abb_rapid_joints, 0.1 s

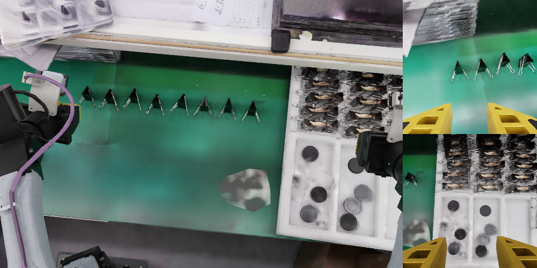R joints -14 76 99 -83 -6 -12, 274 -278 314, 51 -1 -86, 0 -100 1, 38. L joints 26 73 61 -42 24 25, 324 313 197, 67 -12 -73, -14 -99 4, 25. Camera 57 10 1046, 27 3 -96, 10 -100 0
T_ROB_R: MoveAbsJ [-13.6,76.4,99.3,-83.2,-6.3,-12.2], vmax, fine, tool0;
T_ROB_R: g_MoveTo 38.4;
T_ROB_L: MoveAbsJ [25.7,72.6,61.3,-41.8,23.6,24.8], vmax, fine, tool0;
T_ROB_L: g_MoveTo 25.3;

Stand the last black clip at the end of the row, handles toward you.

T_ROB_L: MoveAbsJ [16.8,73.4,83.4,-75.2,7.2,13.4], vmax, fine, tool0;
T_ROB_L: g_MoveTo 26.4;
